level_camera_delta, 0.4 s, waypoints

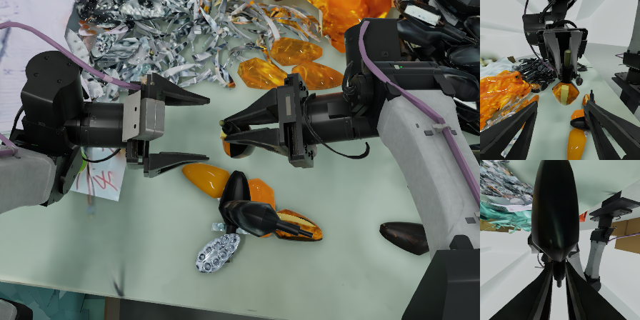R 51 622 274, -92 38 0, 6 14 -99, 16. L 6 658 289, 100 6 2, 1 19 -98, 70. Camera 839, 8 93 35, 100 -9 0

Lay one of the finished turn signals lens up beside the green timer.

R500500500500500500484 L524506498508518518501
